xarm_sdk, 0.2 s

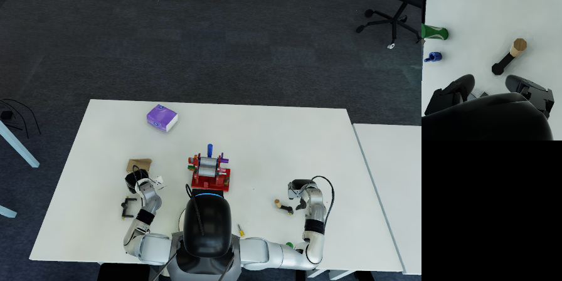R 226 -348 81, -36 9 -93, 92 23 -33, 43, tips -16 57 131, -17 109 128, -50 43 60. L 295 264 30, 0 0 -100, 90 43 0, 21, tips 6 68 123, 8 96 130, 45 40 55. Camera -152 3 1053, 56 -1 -83, 2 -100 3
right.set_servo_cartesian([226.4, -348.5, 81.0, -160.5, -9.4, 100.9])
right.set_gripper_position(385)
right.move_thumb(-15.6, 57.3, 130.7)
right.move_index(-16.8, 109.1, 127.9)
right.move_middle(-49.7, 42.9, 59.8)
left.set_servo_cartesian([295.1, 264.5, 29.6, -179.9, -0.3, 115.4])
left.set_gripper_position(189)
left.move_thumb(6.0, 67.6, 123.4)
left.move_index(8.3, 95.9, 129.6)
left.move_middle(45.0, 39.8, 54.7)

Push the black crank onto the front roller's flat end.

right.set_servo_cartesian([226.4, -348.2, 80.8, -160.5, -9.4, 100.9])
right.set_gripper_position(436)
right.move_index(-16.8, 109.0, 127.8)
right.move_middle(-49.7, 42.9, 59.6)
left.set_servo_cartesian([295.4, 264.6, 34.4, -180.0, -0.3, 115.4])
left.set_gripper_position(0)
